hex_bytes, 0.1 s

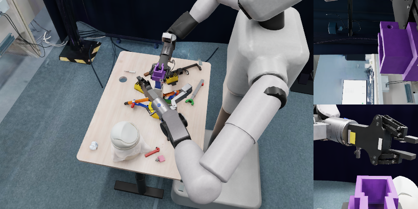R 10 838 780, -24 0 -97, -97 0 24, 53. L -69 782 709, -52 2 85, 6 100 2, 17. Camera 1121, 0 80 60, 100 0 0

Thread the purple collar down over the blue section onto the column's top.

7E78057FB80080080068F800800800800800800BEA
